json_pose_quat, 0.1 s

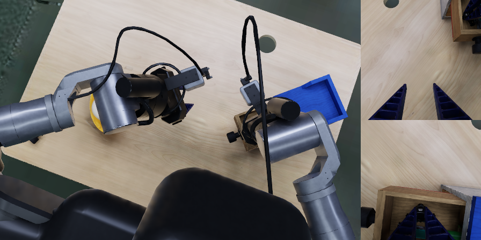R 356 -85 89, 25 22 -94, 75 -66 5, 13. L 343 90 132, 37 -44 -82, -76 -64 0, 41. Camera 118 24 1226, 15 6 -99, 35 -94 0
{"right": {"position": [0.356, -0.085, 0.089], "rotation": [0.046, -0.896, -0.411, -0.163], "gripper": 0.013}, "left": {"position": [0.343, 0.090, 0.132], "rotation": [0.128, 0.864, -0.402, 0.274], "gripper": 0.041}}

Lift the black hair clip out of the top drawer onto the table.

{"right": {"position": [0.355, -0.080, 0.091], "rotation": [0.051, -0.894, -0.413, -0.164], "gripper": 0.004}, "left": {"gripper": 0.042}}
